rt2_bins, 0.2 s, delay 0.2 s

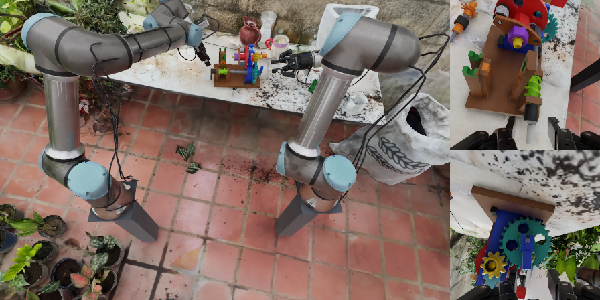R 564 -276 124, 3 97 -24, -97 -3 -23, 41. L 597 28 130, -18 -46 -87, -97 -8 24, 43. Camera -341 3 944, 49 -4 -87, -4 -100 2

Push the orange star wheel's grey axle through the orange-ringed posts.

0 124 128 135 110 90 156 133 134 132 142 148 143 171 131
